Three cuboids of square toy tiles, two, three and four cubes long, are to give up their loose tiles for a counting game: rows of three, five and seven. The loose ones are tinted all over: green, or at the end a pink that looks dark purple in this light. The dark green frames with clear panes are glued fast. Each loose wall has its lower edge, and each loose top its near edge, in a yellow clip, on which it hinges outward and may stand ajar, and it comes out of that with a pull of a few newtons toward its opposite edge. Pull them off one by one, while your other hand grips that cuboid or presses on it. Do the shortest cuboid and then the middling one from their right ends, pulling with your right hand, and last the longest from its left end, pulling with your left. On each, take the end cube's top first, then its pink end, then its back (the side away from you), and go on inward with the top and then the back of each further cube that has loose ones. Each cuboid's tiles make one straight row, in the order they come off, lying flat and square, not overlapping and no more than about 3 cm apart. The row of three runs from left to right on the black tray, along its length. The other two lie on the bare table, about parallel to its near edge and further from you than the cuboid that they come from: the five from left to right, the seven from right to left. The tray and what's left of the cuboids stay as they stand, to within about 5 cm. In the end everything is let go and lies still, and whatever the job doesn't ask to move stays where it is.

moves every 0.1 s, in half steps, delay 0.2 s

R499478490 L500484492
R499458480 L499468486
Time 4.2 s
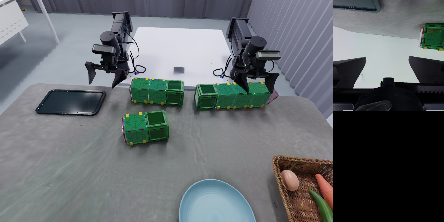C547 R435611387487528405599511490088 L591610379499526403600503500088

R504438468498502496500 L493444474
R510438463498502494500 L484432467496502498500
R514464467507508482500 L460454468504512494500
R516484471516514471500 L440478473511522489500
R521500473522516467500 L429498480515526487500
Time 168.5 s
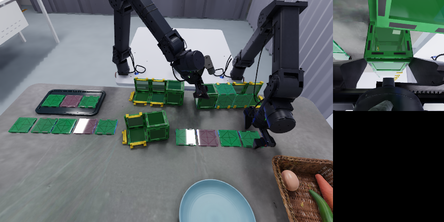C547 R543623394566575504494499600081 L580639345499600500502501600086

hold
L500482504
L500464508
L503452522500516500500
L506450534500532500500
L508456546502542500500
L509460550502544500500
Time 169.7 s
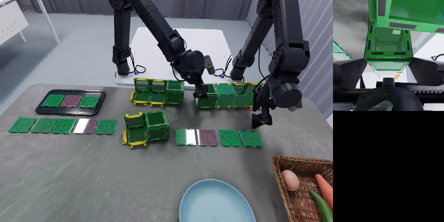C547 R543623394566575504494499600081 L582624357499600500537501593086

L509460548500544500500
L509464548500546500500
L507468550500546500500
L507478548500544500500
L506488546498544500500
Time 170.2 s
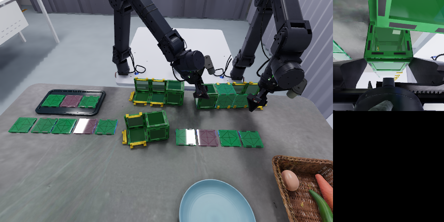C547 R543623394566575504494499600081 L585615369499600501569500572086

L508494546498544500500
L506496544498546502500
L506498544498546502500
L506498544498546502500
L504498544498544502500
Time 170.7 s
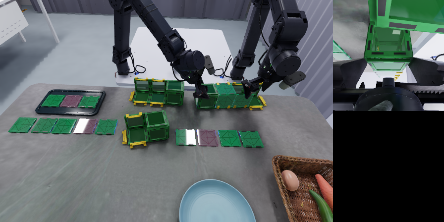C547 R543623394566575504494499600081 L587613381499600501589500545086

L504498544498544502500
L504506538498542502500
L502512532498538502500
L499538514496524502500
L498560498496510502500
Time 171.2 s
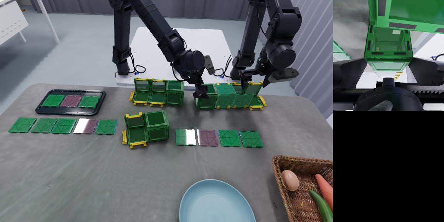C547 R543623394566575504494499600081 L589614391500600503599500513086

L498552460494502502500
L498534430492500502500
L497516436492500502500
L493524444494500502500
L491534446
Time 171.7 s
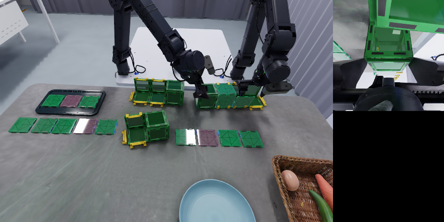C547 R543623394566575504494499600081 L590624388500600504600500506086

L491532452494500504500
L484530465492500504500
L479530475494500504500
L475530481
L481520487
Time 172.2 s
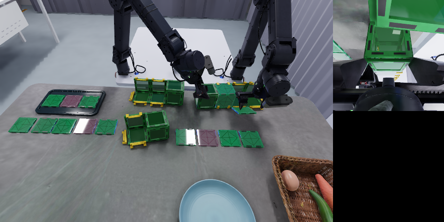C547 R543623394566575504494499600081 L590632379500600503600500506086

L478510491
L476504493
L474502495
L478502495
L484506495
